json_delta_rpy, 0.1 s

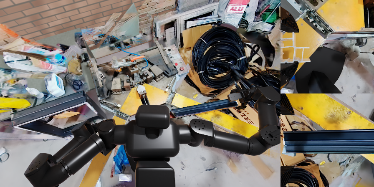R 255 -667 173, 2 -8 -100, 99 16 0, 101. L 73 275 115, 13 -36 -92, -96 -29 -2, 62. Camera -26 49 1241, 31 1 -95, -1 -100 -1

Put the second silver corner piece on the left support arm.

{"right": {"grip": 0.95}, "left": {"position": {"x": -14.1, "y": 9.1, "z": -11.2}, "rotation": {"roll": 0.2, "pitch": 0.2, "yaw": 1.1}, "grip": 0.20}}
